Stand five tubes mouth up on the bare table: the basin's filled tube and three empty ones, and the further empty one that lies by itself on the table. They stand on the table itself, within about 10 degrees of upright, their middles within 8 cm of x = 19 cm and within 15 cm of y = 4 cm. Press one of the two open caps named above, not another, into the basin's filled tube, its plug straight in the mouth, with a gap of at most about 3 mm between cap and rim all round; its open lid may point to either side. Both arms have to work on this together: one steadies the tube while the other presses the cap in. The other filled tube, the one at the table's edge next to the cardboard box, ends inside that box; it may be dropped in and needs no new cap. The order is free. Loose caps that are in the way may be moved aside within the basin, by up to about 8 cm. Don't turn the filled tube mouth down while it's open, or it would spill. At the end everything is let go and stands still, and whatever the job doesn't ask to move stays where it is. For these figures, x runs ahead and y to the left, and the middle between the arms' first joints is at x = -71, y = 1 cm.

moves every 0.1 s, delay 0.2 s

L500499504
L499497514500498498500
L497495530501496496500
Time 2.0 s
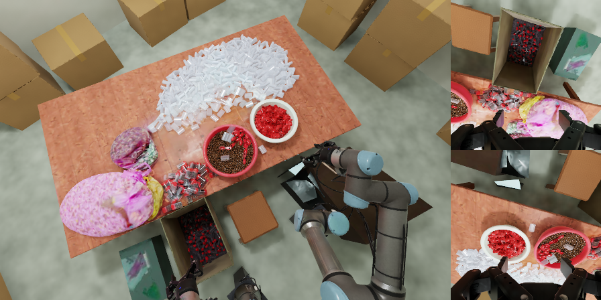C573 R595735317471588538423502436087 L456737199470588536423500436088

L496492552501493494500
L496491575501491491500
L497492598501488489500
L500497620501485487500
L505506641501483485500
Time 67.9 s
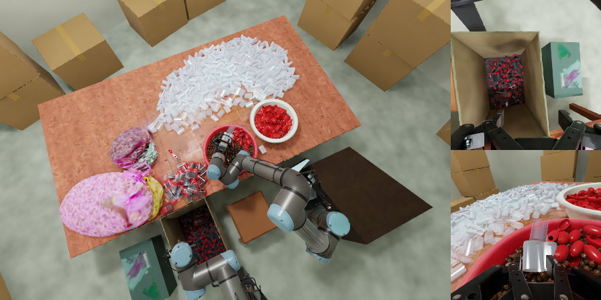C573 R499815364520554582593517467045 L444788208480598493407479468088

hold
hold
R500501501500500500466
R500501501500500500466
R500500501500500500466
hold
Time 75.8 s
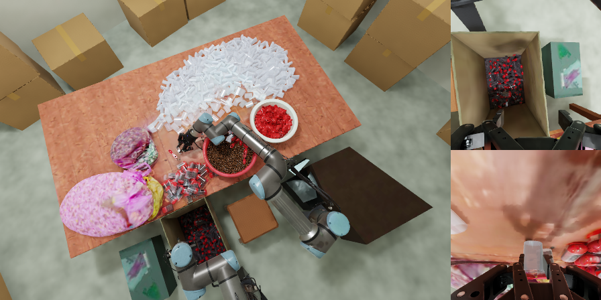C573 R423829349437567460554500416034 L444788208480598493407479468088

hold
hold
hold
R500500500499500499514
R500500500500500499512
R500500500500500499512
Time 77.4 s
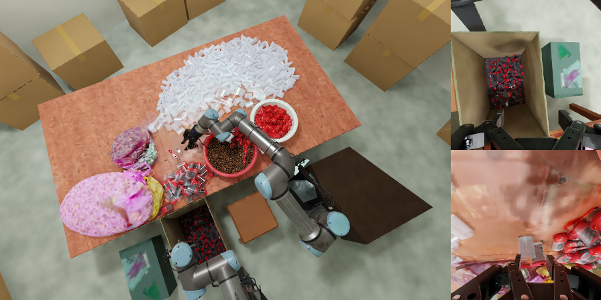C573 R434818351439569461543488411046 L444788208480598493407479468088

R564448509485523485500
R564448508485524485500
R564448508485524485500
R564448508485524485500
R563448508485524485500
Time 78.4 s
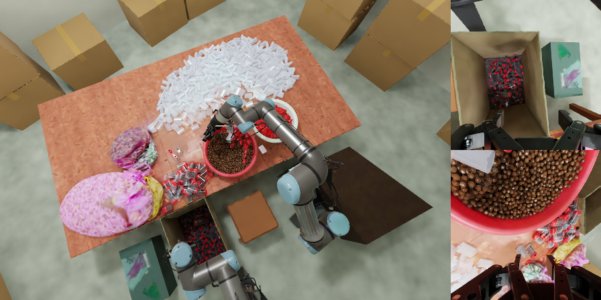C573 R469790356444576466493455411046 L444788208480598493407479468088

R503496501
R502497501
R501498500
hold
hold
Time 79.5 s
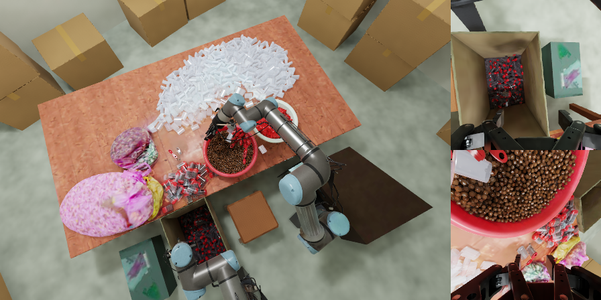C573 R471789356444576467488453412046 L444788208480598493407479468088

R522512517485524486500
R526514519483528483500
R530515520481532481500
R533516522480535480500
R535517523479538479500
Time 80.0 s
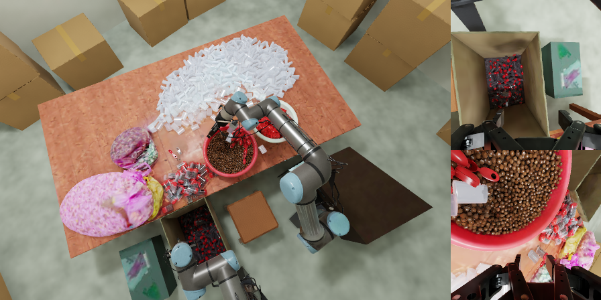C573 R477791361447579469465446424046 L444788208480598493407479468088

R537518523479540478500
R539517523478542478500
R540517523479543478500
R540516523479543478500
R540516522480543478500
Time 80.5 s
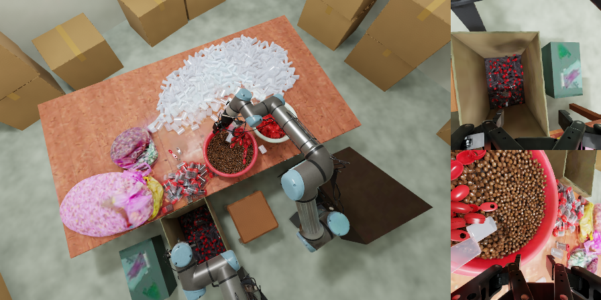C573 R487796367452583471429444458046 L444788208480598493407479468088

R540515521480542479500
R539514519482541479500
R538513518483539481500
R535512516485537482500
R532510514486533484500
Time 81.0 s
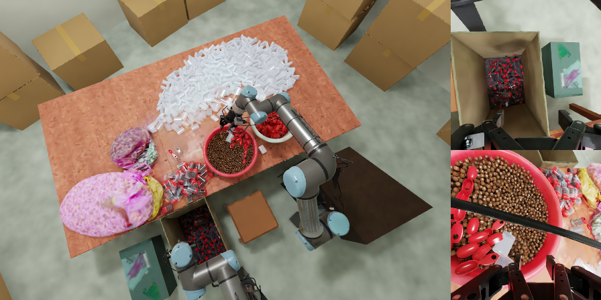C573 R499800374459587473409459505046 L444788208480598493407479468088

R529509512488530485500
R525508510490525488500
R520506508492520490500
R514505506494515493500
R509503504496509495500
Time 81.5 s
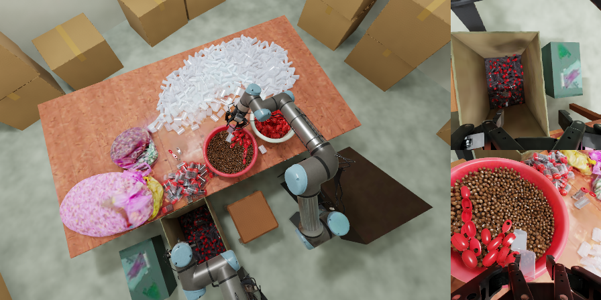C573 R508803378464589473412476540046 L444788208480598493407479468088

R505502502498506497500
R503502501499503498500
R502501501
hold
hold
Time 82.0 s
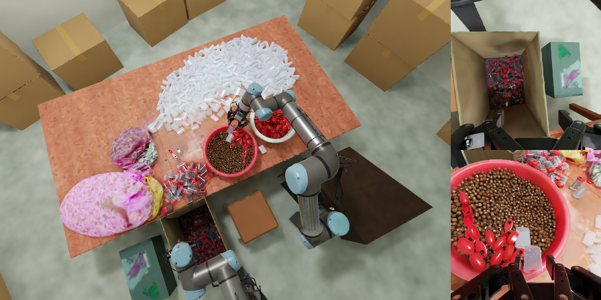C573 R511804379466590474415482550046 L444788208480598493407479468088

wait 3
R499503501
R499505502
R499507503
R499508504
R499508504
R499506503
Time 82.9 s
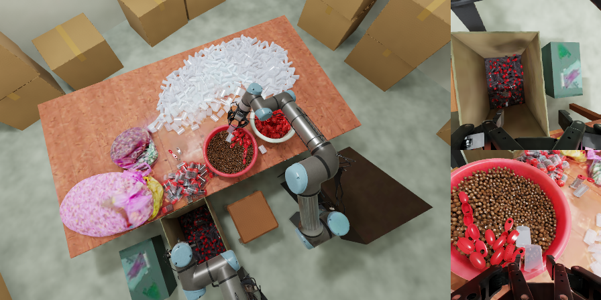C573 R512805379466590474415483550046 L444788208480598493407479468088

R499506502
R499506502
R499506502
R499507502
R499507501
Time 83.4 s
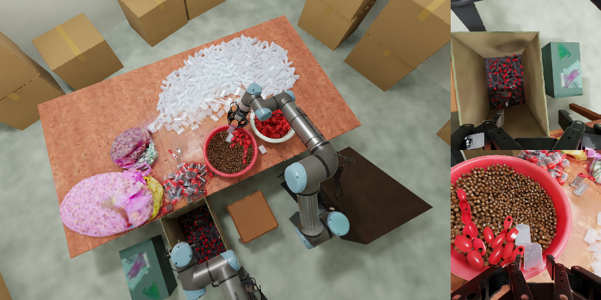C573 R511806380466590474415483550046 L444788208480598493407479468088

R499506501
R499506501
R499506500
R499506500
R499506500
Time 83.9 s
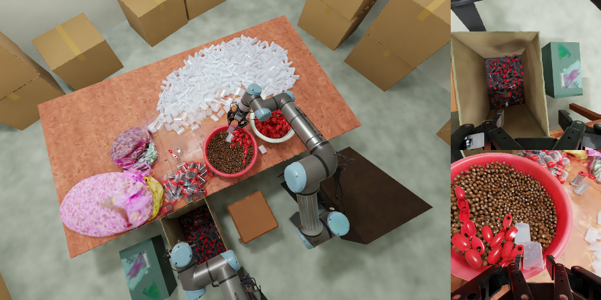C573 R511808380466590474415483550046 L444788208480598493407479468088

R499506500
R499506500
R499506500
R499506500
R499505500
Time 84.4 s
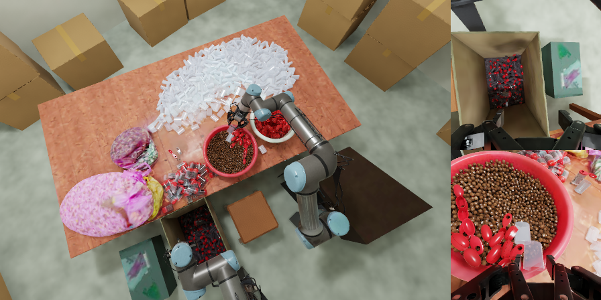C573 R511809381466590474415483550046 L444788208480598493407479468088

R499504500
R499503500
R499503500
R499502500
hold
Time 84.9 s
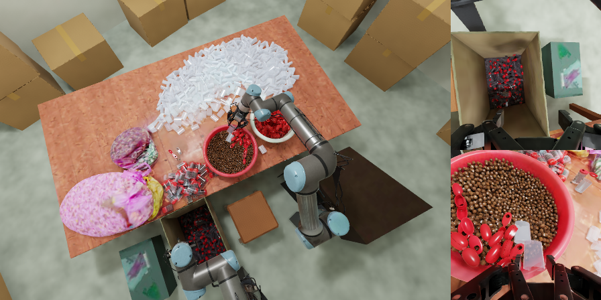C573 R511810381466590474415483550046 L444788208480598493407479468088

hold
hold
R499500500500500501466
R500499500500500501466
R500499500500500500466
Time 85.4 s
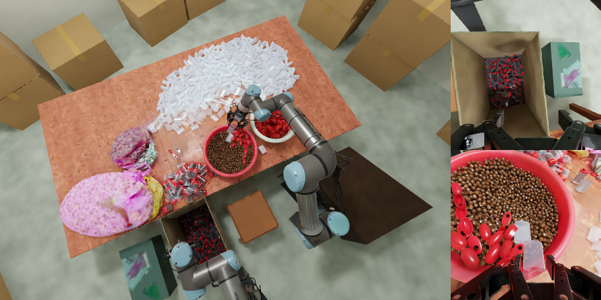C573 R511811381466590474415483550046 L444788208480598493407479468088

hold
R501499500500500500475
R501499500500500500478
R501499500500500500478
R501499500500500500478
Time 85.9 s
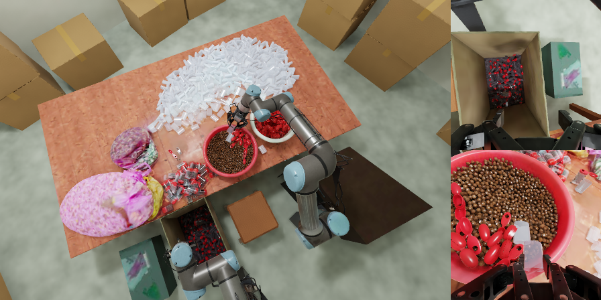C573 R511811381466590473415483550034 L444788208480598493407479468088

R502488504
R504478507
R489466503503494503490
R474459498506489505490
R456454491508482508490
R442452485510478510490
R435453481511475511490
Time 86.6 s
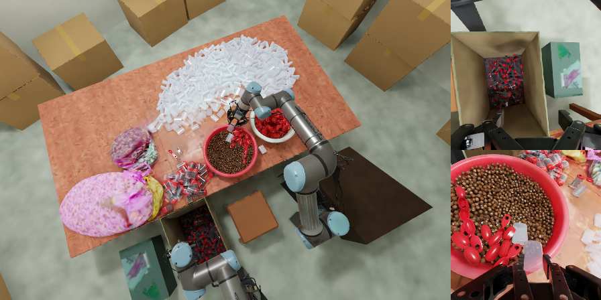C573 R509804381465590474414481547034 L444788208480598493407479468088

R431454479511474511490
R446466483508480508490
R462477488506486506490
R478488492503492503490
R488495496502496502490
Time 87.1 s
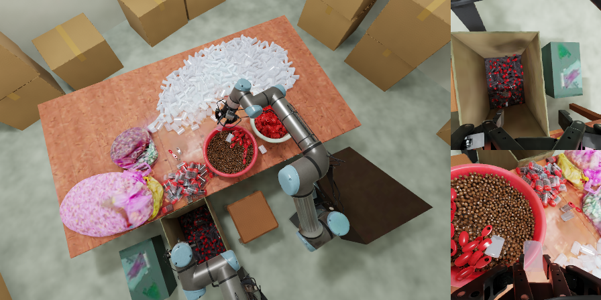C573 R492790377462589475408468523034 L444788208480598493407479468088

R494498498
R496500499
R498501500
hold
hold
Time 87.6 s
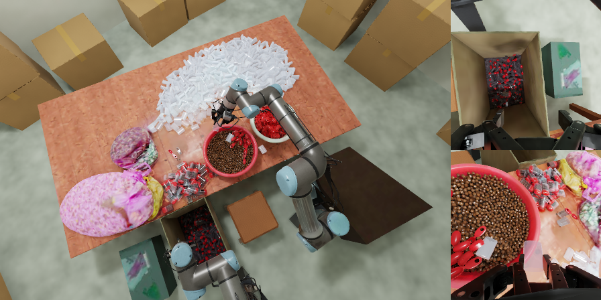C573 R488788375462589475408465517034 L444788208480598493407479468088

hold
R500501500
R497503500501497501490
R493505500502494502490
R487508499505489505490
R480510500507484507490
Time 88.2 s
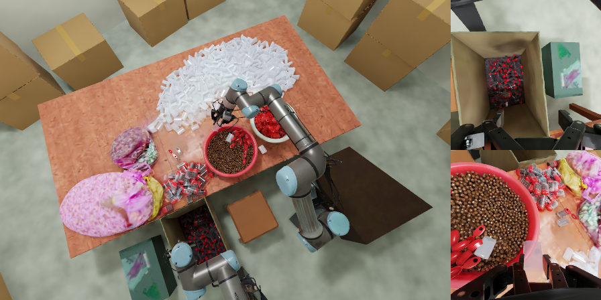C573 R487788376462589475408465516034 L444788208480598493407479468088

R474513499510479509490
R469516499512474511490
R464519498514470513490
R459522497516466515490
R456524495518463516490
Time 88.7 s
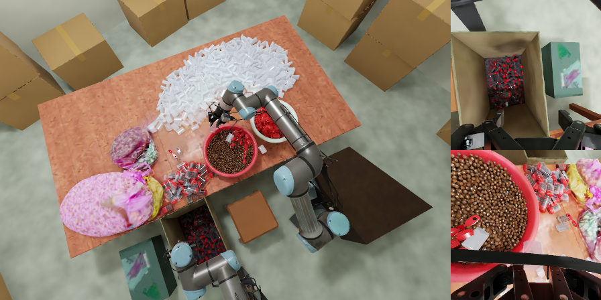C573 R481792375459588475410457497034 L444788208480598493407479468088

R452526494520460518490
R450528492522458519490
R449529490523457520490
R448531488524456520490
R447531486525455520490
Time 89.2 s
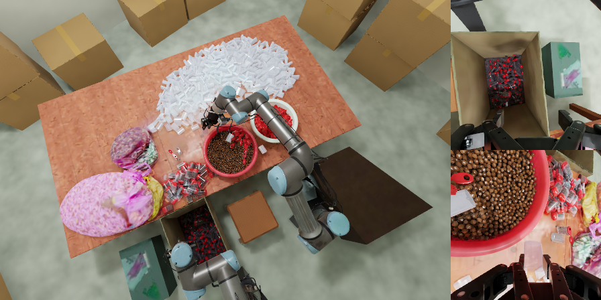C573 R468800374454585475427448456034 L444788208480598493407479468088

R447532484525455521490
R448532482526456521490
R450532481526456521490
R452531479526458521490
R454530479525459520490
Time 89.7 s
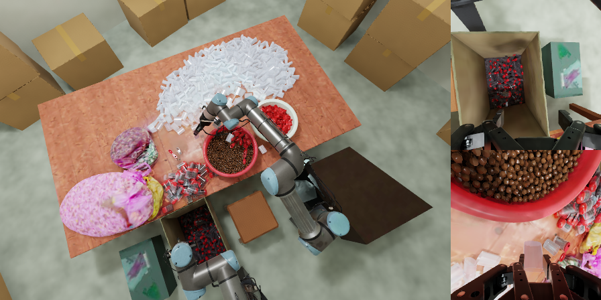C573 R452809370449582473468453418034 L444788208480598493407479468088

R457528478524462519490
R460527479523464518490
R464525479522467517490
R468522480520470516490
R472519482518474514490
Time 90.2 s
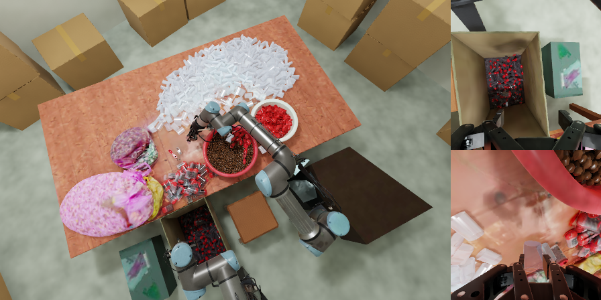C573 R437819363444577471517477404034 L444788208480598493407479468088

R477516484515478512490
R482513488512483509490
R487509491509488507490
R492505494506492504490
R495503497503495503490
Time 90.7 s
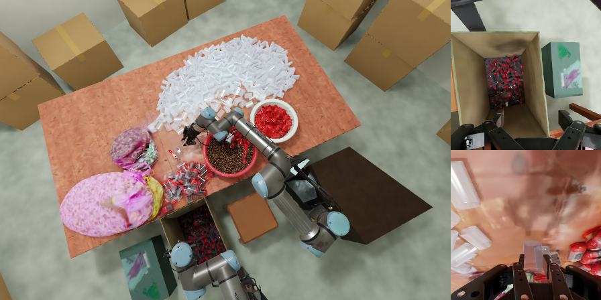C573 R430825359441575470542496409034 L444788208480598493407479468088

R497501498502498501490
hold
hold
hold
hold
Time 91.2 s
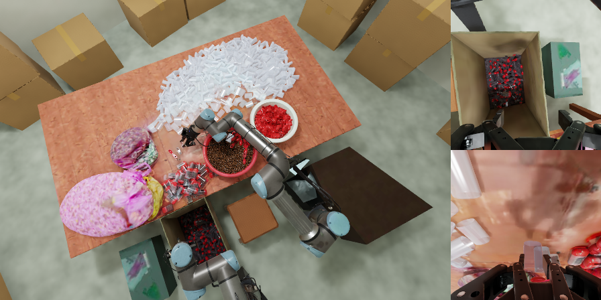C573 R429826358440574470545500411034 L444788208480598493407479468088

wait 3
R500500500
R500501500
R500502501
R500503501
R500504501
R500505500
R500505500
R501506500
R501506500
R501506500
R500506500
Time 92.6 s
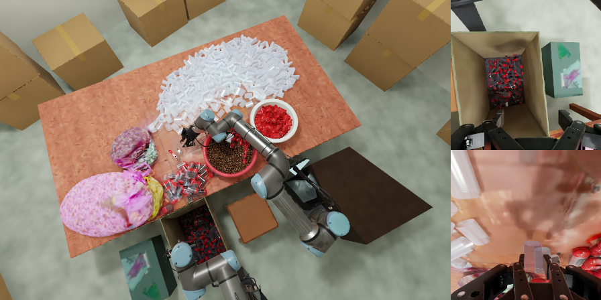C573 R428826358440575470545500411034 L444788208480598493407479468088

R500506500
R500507501
R500507500
R500506500
R500504500
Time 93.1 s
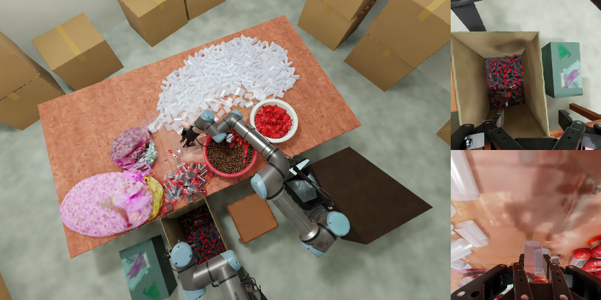C573 R429827358440575470545500411034 L444788208480598493407479468088

R500504500
R501503500
R501503500
R500502500
hold
hold
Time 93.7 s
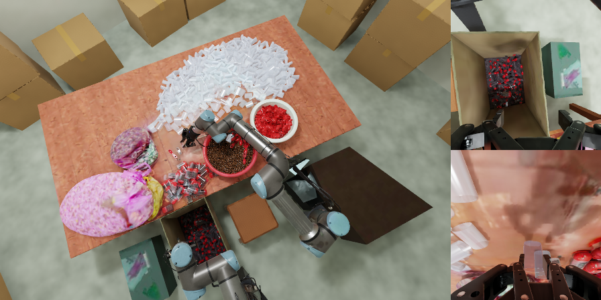C573 R429829358441575470545500411034 L444788208480598493407479468088

hold
R500501500500500500515
R500501500500500500515
R500501500500500500515
R500501500500500500515
R507490503500500499515
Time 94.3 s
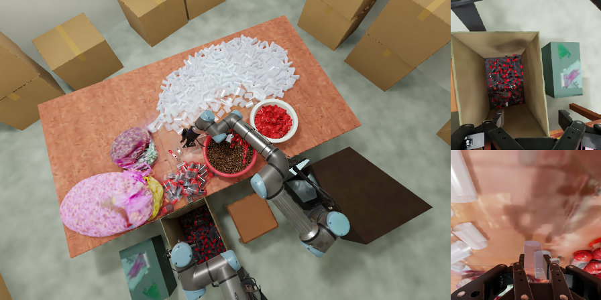C573 R428829358440575470545500411034 L444788208480598493407479468088

R514477506
R526469505505499493500
R535462503509498488500
R543462499513497482500
R548463496516497478500
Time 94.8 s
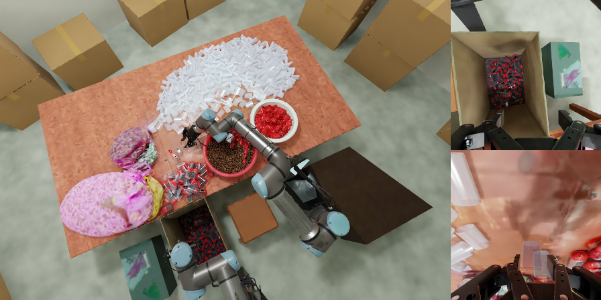C573 R431826359442576471545500411049 L444788208480598493407479468088

R550463494518496476500
R552463493519496475500
R553463493519496474500
R553463493519496474500
R553462493519496474500
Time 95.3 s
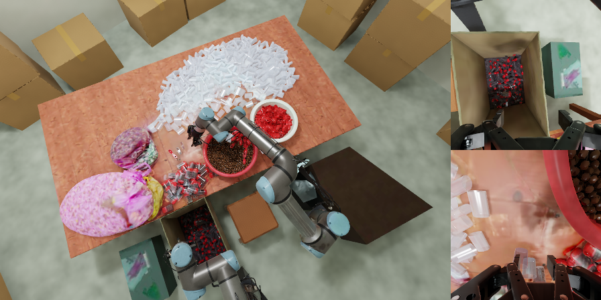C573 R445817358462591482549503413049 L444788208480598493407479468088

R553462493520496474500
R553462493520496474500
R553462493520496474500
R553462493520497474500
R553462493520497474500
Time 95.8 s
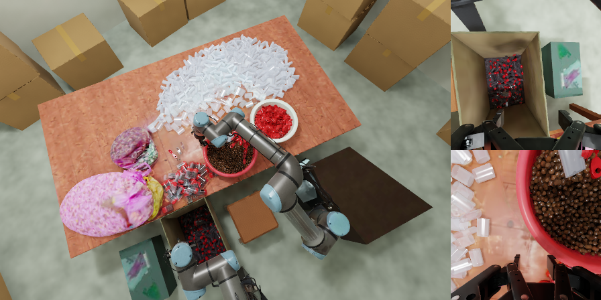C573 R461807356489599500553506416049 L444788208480598493407479468088

R553461493519497474500
R553461493519497474500
R540469494515497480500
R528477496510498487500
R516485497506499493500
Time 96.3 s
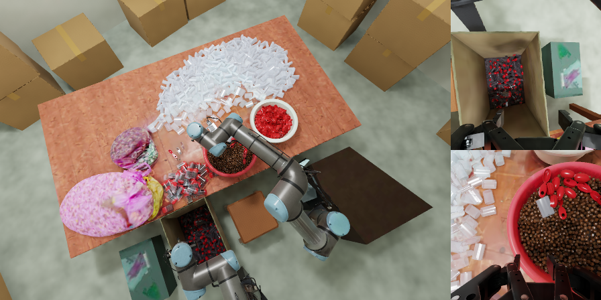C573 R478796354518596521559507419049 L444788208480598493407479468088

R508490498503499497500
R504493499
R502495499
R500496499
R500497499
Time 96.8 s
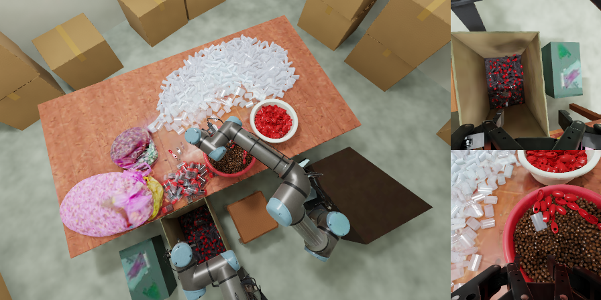C573 R482793353524594526560507420049 L444788208480598493407479468088

hold
hold
hold
hold
hold
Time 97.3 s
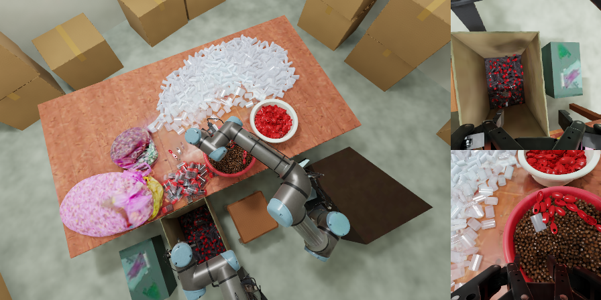C573 R482792353523593527560508421049 L444788208480598493407479468088

hold
R502504502501500498500
R507512506504499495500
R515522511508497489500
R524534515513495483500
R533543519517493477500
R539546520521491472500
R543545519524489469500
R544540516525488468500
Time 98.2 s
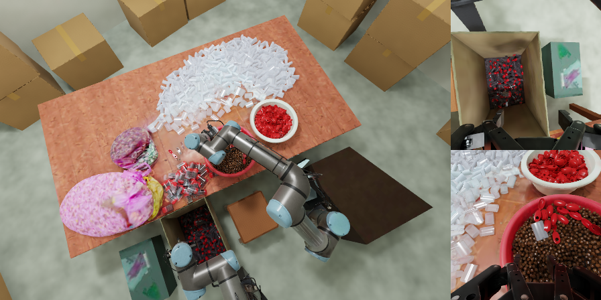C573 R487798356533587536564507423049 L444788208480598493407479468088

R542533512525488468500
R537526507523488471500
R530519503520490475500
R522513501515492481500
R514508499510495487500
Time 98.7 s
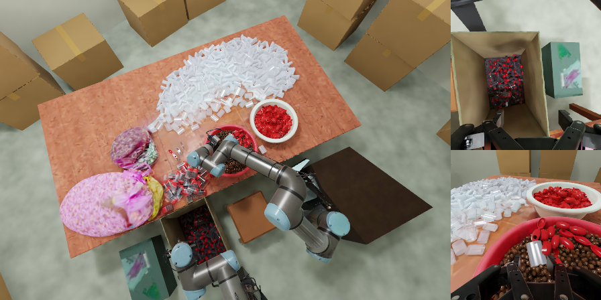C573 R500810361552561560574503433049 L444788208480598493407479468088

R508505499506497492500
R504503499503498496500
R502502499
R501502500
hold
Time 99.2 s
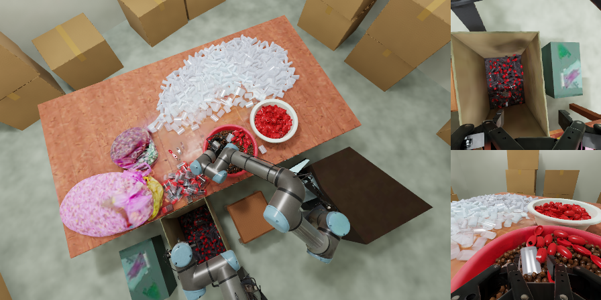C573 R504812361555547569578500437049 L444788208480598493407479468088

hold
hold
hold
hold
hold
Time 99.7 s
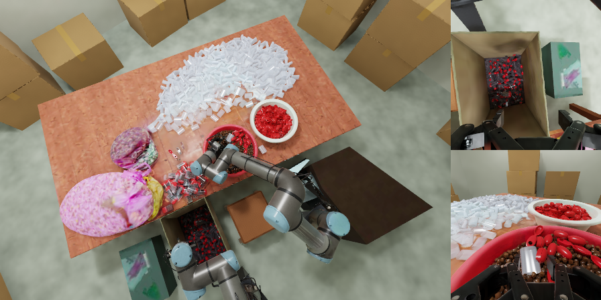C573 R505812361555547569578500438049 L444788208480598493407479468088

R500502501499500500491
R500503503499500499491
R500505504500500499491
R501505505
R501506505
R501505505
R501505505
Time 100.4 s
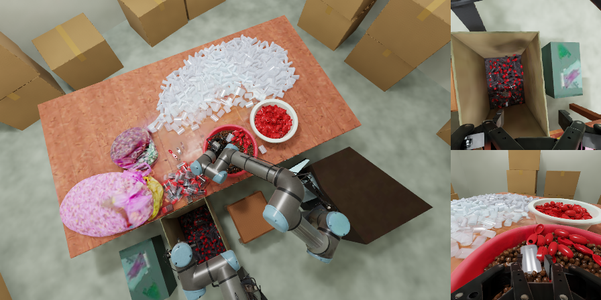C573 R505814361555547569578499438040 L444788208480598493407479468088

R502504504
R502504504
R502503503
R502503503
R502503502
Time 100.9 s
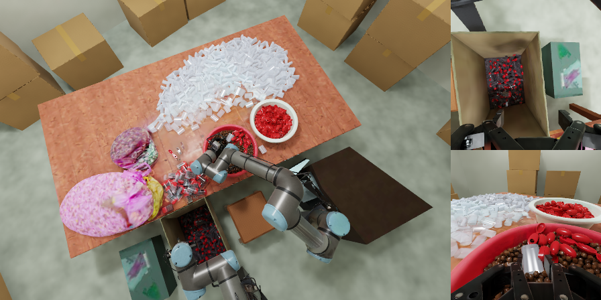C573 R505815362555546569578499438040 L444788208480598493407479468088

R502503502
R502503502
R502503502
R503503502
R503503502
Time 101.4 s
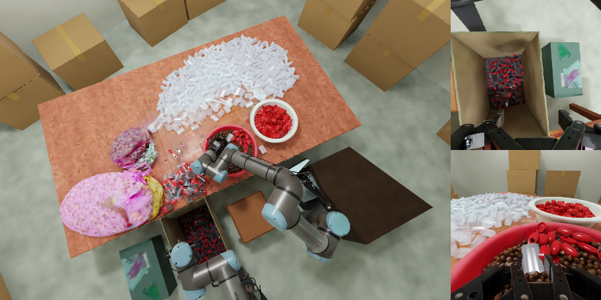C573 R505816363555546569578499438040 L444788208480598493407479468088

R503503503
R502503503
R502503503
R502502502
R502502501
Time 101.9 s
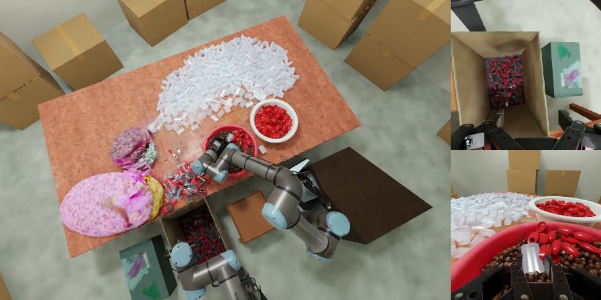C573 R506817363555546569578499438040 L444788208480598493407479468088

R502501501
R502501501
R502501501
R502501501
R502501501
R502501501
R502501501499500500472
R502502501499500500472
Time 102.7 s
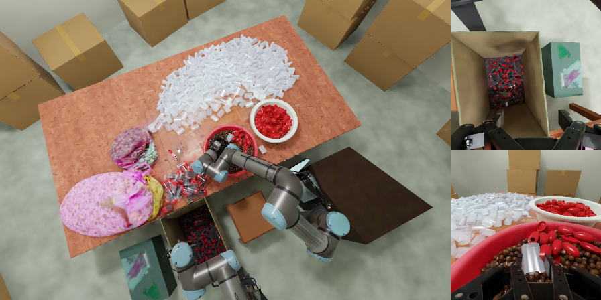C573 R506817364555546569578499438040 L444788208480598493407479468088

R502502501499500500472
R502502501
R502500499500501500478
R502498497500501500479
R502498498500501500479
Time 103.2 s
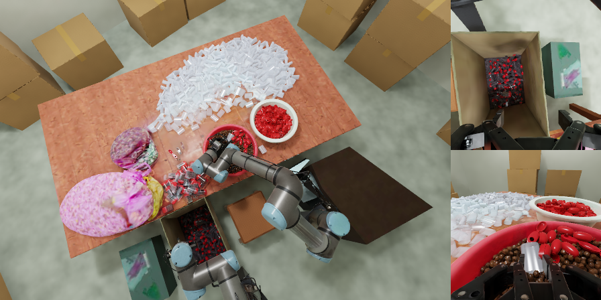C573 R506817364555547569579499438033 L444788208480598493407479468088

R502498498500500500479
R501498498
R501498499
R500498499
R500498499
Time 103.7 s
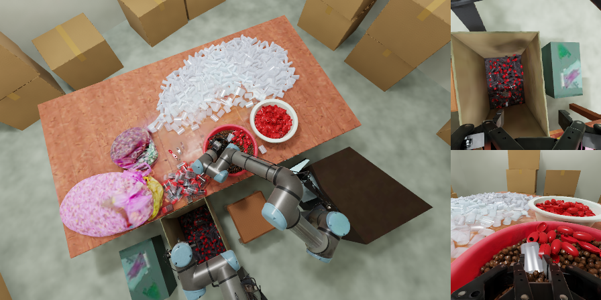C573 R506817363556547569578499438033 L444788208480598493407479468088

R500497498
R500496496
R500495496
R500494496
R500494497
R500493497500500500481
R500492498500500500483
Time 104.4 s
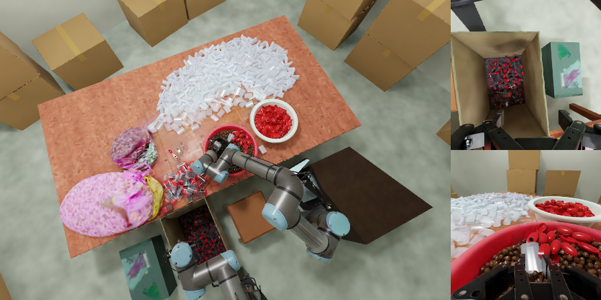C573 R506816363556547569578499438029 L444788208480598493407479468088

R500492499500500500487
R500489498500500500493
R499486498
R498482497
R497480496
